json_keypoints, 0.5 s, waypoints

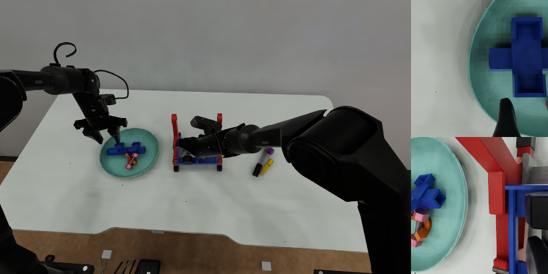R 370 65 74, 34 54 -77, 17 -84 -52, 11. L 383 316 96, -10 -1 -99, 12 -99 0, 47. Camera 10 -9 658, 58 3 -82, 6 -100 0
{"right": {"points": [329.3, 0.2, 166.4, 367.8, 78.6, 82.5, 372.9, 52.2, 66.2]}, "left": {"points": [395.3, 316.9, 215.8, 387.1, 282.8, 96.3, 379.2, 349.0, 96.5]}}

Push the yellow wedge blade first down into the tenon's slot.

{"right": {"points": [318.0, -34.0, 197.0, 360.6, 41.6, 112.0, 365.2, 9.7, 94.0]}, "left": {"points": [395.5, 317.0, 215.8, 387.3, 282.8, 96.4, 379.5, 348.9, 96.5]}}
